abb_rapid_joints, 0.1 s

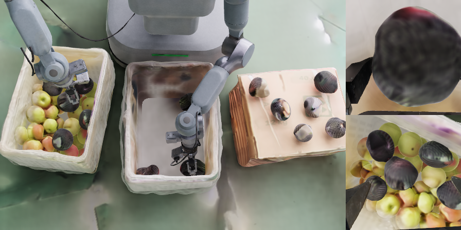R joints 85 33 -156 118 22 -4 -46, 265 -370 332, -12 2 -99, 93 35 -11, 100. L joints 46 -82 5 -75 79 35 63, 519 109 96, 41 13 -90, -91 0 -41, 89. Camera 933 -4 1924, -34 1 -94, -2 100 2
T_ROB_R: MoveAbsJ [84.7,33.5,-155.9,118.1,22.4,-4.2,-45.7], vmax, fine, tool0;
T_ROB_R: g_MoveTo 100.2;
T_ROB_L: MoveAbsJ [46.0,-81.8,5.1,-75.2,79.0,35.0,63.1], vmax, fine, tool0;
T_ROB_L: g_MoveTo 89.2;

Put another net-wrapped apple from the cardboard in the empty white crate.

T_ROB_R: MoveAbsJ [80.9,32.6,-155.7,116.1,13.2,0.9,-45.1], vmax, fine, tool0;
T_ROB_L: MoveAbsJ [46.1,-81.9,4.8,-75.2,79.2,34.8,63.1], vmax, fine, tool0;
T_ROB_L: g_MoveTo 48.2;
